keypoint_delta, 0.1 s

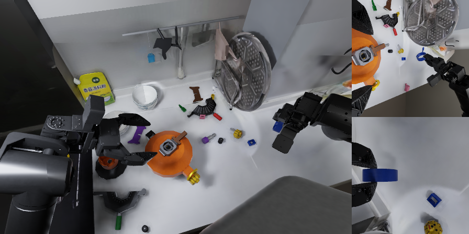R 421 647 418, 27 87 41, -83 0 55, 26. L -58 505 268, 84 49 23, 27 0 -96, 92. Camera 766, 0 83 56, 100 0 0

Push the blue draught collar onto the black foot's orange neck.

R500500500478500515521500486 L505499503501500501500499500
